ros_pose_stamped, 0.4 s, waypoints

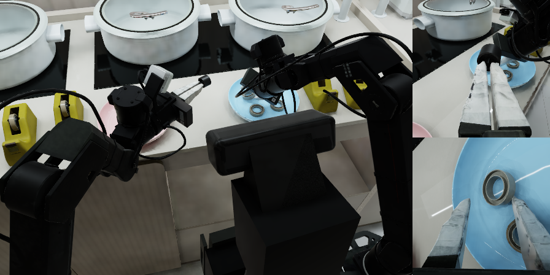R 491 -205 44, 66 9 -75, -46 -74 -49, 45. L 409 -34 175, 55 -84 0, -84 -55 0, 4. Camera -124 101 658, 61 -18 -77, -28 -96 0
right_pose: {position: {x: 0.4915, y: -0.2055, z: 0.0443}, orientation: {x: -0.879, y: 0.320, z: -0.312, w: 0.167}}
right_gripper: {position: 0.0446}
left_pose: {position: {x: 0.4087, y: -0.0338, z: 0.1746}, orientation: {x: 0.623, y: -0.337, z: 0.621, w: 0.336}}
left_gripper: {position: 0.0037}

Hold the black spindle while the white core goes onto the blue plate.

right_pose: {position: {x: 0.4741, y: -0.2075, z: 0.0614}, orientation: {x: -0.908, y: 0.206, z: -0.344, w: 0.120}}
right_gripper: {position: 0.0563}
left_pose: {position: {x: 0.4087, y: -0.0337, z: 0.1745}, orientation: {x: 0.623, y: -0.338, z: 0.621, w: 0.335}}
left_gripper: {position: 0.0000}
